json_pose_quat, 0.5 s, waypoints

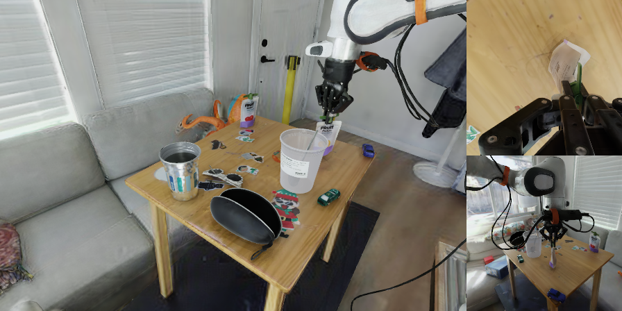R 501 -146 134, 0 0 -100, -81 58 1, 10. Camera 338 592 441, 47 -71 -53, -83 -56 1
{"arm": {"position": [0.501, -0.146, 0.134], "rotation": [0.001, 0.457, -0.889, -0.003], "gripper": 0.010}}

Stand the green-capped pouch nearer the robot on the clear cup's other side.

{"arm": {"position": [0.506, -0.150, 0.136], "rotation": [-0.001, 0.465, -0.885, 0.001], "gripper": 0.000}}
